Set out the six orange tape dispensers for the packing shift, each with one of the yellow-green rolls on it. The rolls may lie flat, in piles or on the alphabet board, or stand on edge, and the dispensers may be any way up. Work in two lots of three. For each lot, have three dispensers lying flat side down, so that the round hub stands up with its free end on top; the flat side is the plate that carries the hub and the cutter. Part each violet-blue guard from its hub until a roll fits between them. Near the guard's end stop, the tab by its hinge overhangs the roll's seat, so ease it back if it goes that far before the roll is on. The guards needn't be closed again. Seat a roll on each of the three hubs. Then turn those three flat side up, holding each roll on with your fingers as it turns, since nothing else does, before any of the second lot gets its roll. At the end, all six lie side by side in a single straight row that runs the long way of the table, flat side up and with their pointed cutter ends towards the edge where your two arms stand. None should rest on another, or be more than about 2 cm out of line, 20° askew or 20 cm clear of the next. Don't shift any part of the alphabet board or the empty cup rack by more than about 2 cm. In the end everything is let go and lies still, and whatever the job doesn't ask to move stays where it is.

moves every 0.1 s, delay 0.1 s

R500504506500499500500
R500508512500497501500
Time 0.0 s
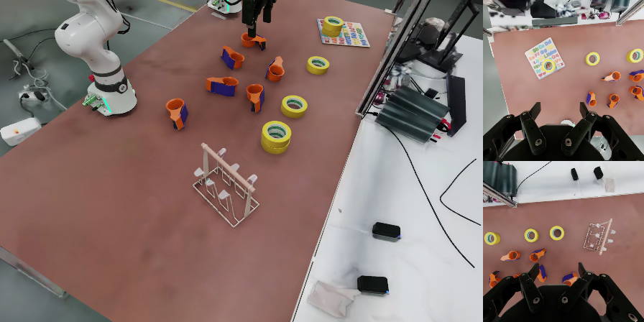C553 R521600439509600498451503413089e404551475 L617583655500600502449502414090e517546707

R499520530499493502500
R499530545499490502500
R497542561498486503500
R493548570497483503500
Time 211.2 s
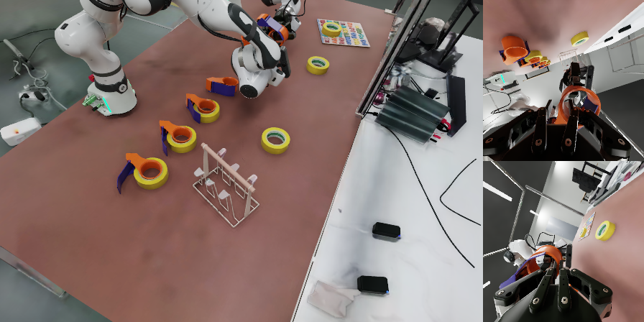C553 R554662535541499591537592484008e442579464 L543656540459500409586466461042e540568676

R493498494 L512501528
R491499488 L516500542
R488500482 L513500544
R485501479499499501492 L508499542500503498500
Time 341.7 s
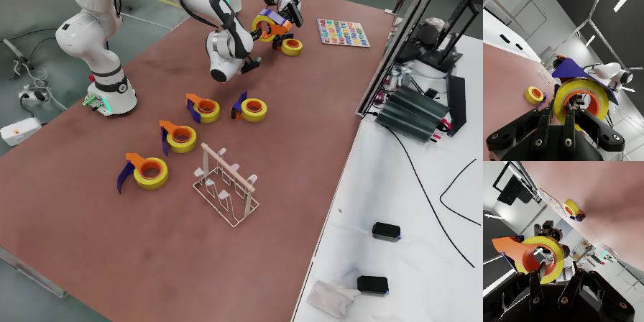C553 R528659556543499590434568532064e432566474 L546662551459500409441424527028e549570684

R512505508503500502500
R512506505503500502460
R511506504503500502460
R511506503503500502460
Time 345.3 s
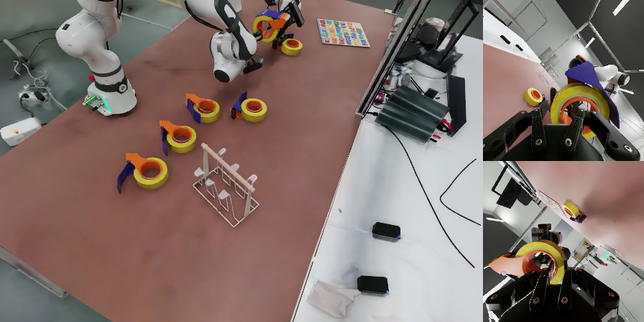C553 R532662559544499590432565534027e436569473 L548661551460498408443422527061e549570685

R490495481 L514504550502502497500
R487496478499499499490 L509503546503503497500
R487500485491499494490 L505506538510503497500
R487503492483498489490 L502509532517503497500
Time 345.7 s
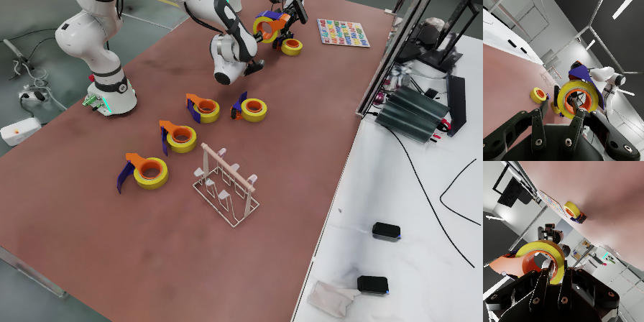C553 R532662555544498590434567533027e435569471 L555662562462499408443422525061e549568689

R489508500468495479490 L506515534527503496500
R490512506456491472490 L511520539536502495500
R492513509447485466490 L516523545541500494500
R495511511444480463490 L519523547544497494500
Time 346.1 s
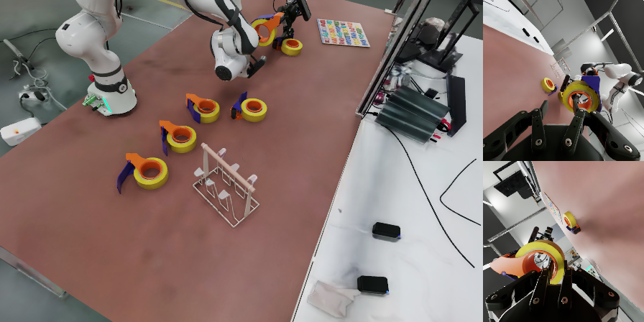C553 R530669555540518590449586506027e432566475 L559667569460521411443418506061e543562692

R498510510444474462490 L519524548544495493500
R499511509446469463490 L520524548543494492500
R501514506449463466490 L522525547542492491500
R503517505451460469490 L524525547542491491500
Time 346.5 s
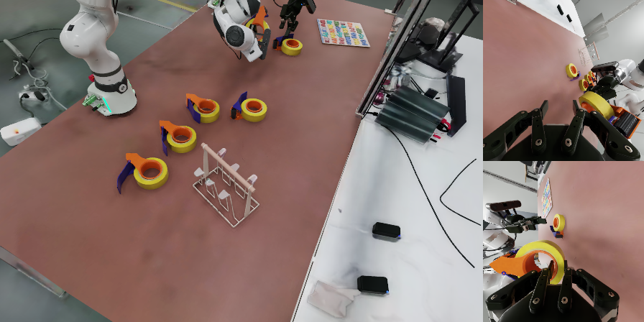C553 R529675559528556578493582443027e427562485 L566674581466559427441426467061e531554693

R504518504456457474490 L525525547541490490500
R506513501470470483490 L518518534528493492500
R508515503471468486490 L520517533527492491500
R509520501469460488490 L522520537530491489500
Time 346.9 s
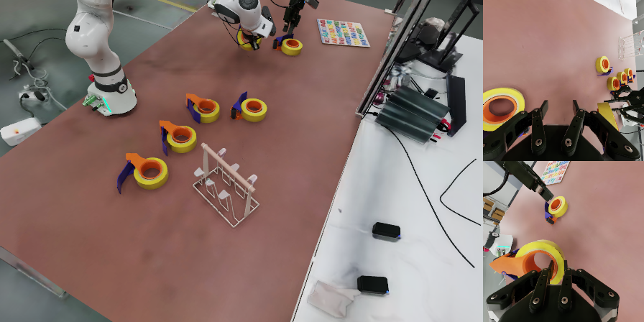C553 R527680562516581556543546422027e427562493 L572680592477585452443448436061e525552692

R510524503464452490490 L527522543535489487500
R510524509465446494490 L526520539533489486500
R512524512467444498490 L525517533529489487500
R513523511473449502490 L519520523522493491500
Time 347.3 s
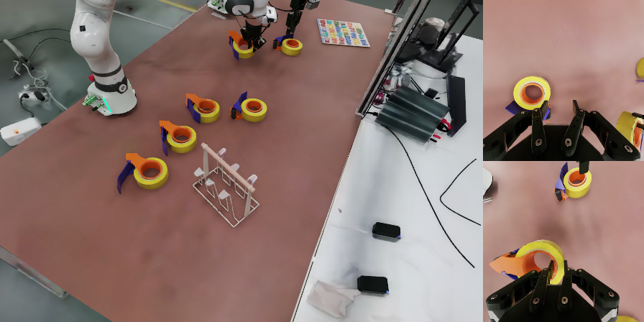C553 R527687562502596528584513447027e431567500 L579686604491598482448480417061e524553690

R514523508477455505490 L516525516516496493500
R515528504485469504490 L513528509510499496500
R514533501490480503490 L510529506506501498500
R511530499494490502490 L509522503504503498500
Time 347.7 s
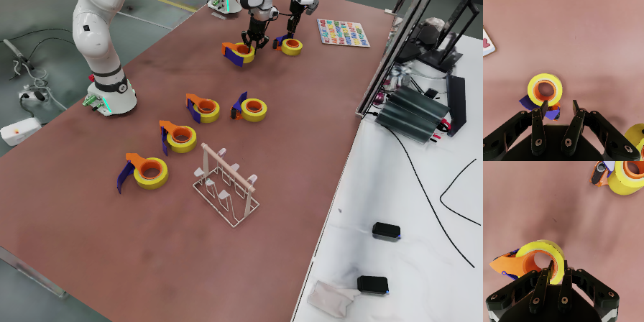C553 R528694566492600505599509487027e439578508 L581691608497600496454495411061e525554687

R507524497496495501490 L509514501503503497500
R505512497497498501490 L509508500502503497500
R504501498 L508504499502503497500
R503495499 L508504500502503497500
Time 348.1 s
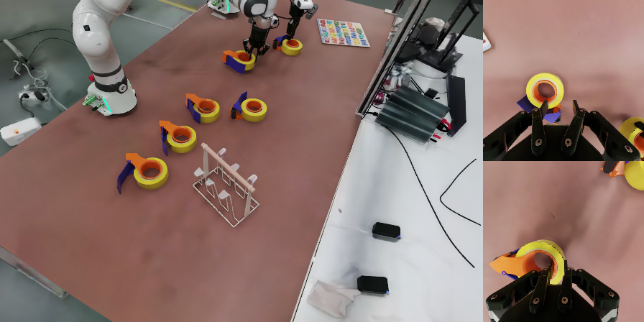C553 R529703566490599502599510492027e444585510 L582695609497600497455496411061e527556685

R502494498 L508504500502503497500
R501495498 L507505501502503497500
R500496497 L507505501502503497500
R500496497 L507505501502503497500
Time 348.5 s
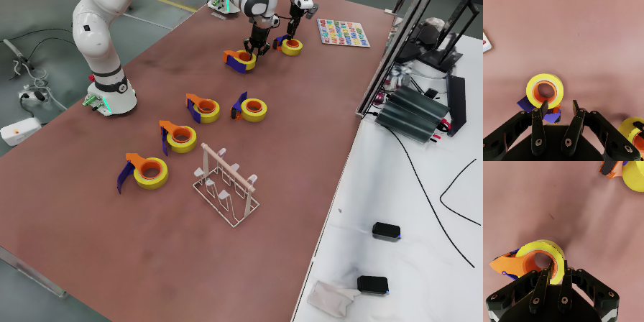C553 R530703566490599502599510493027e444585510 L582694609497600497455496411061e527556685

R500496497 L507505501502504497500
R500496497 L507505501502504497500
R500496497 L506505500502503498500
R500496497 L505504500501502498500
R500497498 L505504500501502498500
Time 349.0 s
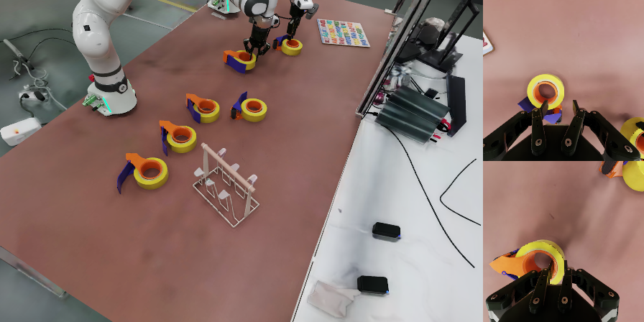C553 R530702566490599501599510493027e444585511 L582695609498600498454497411061e527556685

R500498499 L505504500501502498500
L505504500501502498500
L505504500501502498500
L505504500501502498500
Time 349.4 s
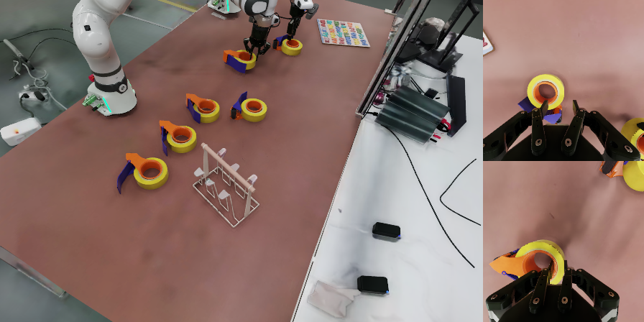C553 R530702566490599500599510493027e444585511 L583695609498600498453497412061e527556685

L504504499
L502503499
L501502499
hold
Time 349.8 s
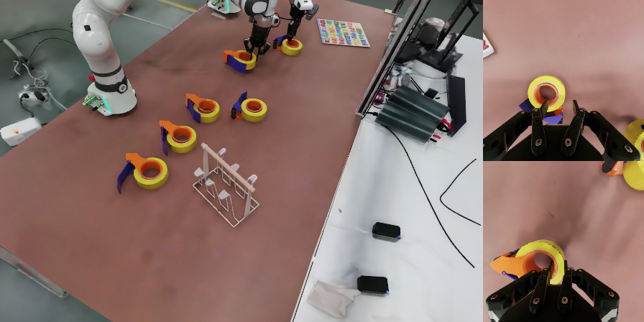C553 R530702565490599500599510493027e444585511 L583696609499600499452499412061e527556684

hold
hold
R499502497500506500490 L501510500
R499504495499513500490 L501521500
R498507493499519501490 L501533500501501500500
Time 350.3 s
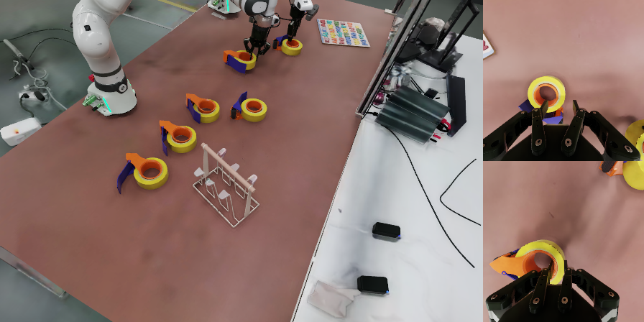C553 R530702565490599499599510491027e444586511 L584696609500600499452499412061e528557683

R497510493499523501490 L500541501
R495512495500524502490 L500541500
R493513497501524502490 L501538499
R492511500502520502490 L502528499
